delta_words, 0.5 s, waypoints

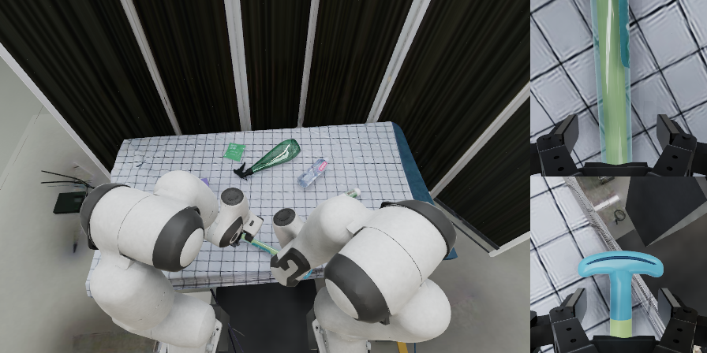R 115 1066 290, 23 96 -16, -46 -3 -89, 62. L -113 1068 406, 0 100 0, -49 0 -87, 67. Camera 1099, -2 84 54, 100 2 0

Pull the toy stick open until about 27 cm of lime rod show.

R right 3 near 1 tipaway 0 L left 2 away 4 ccw 1 open 1
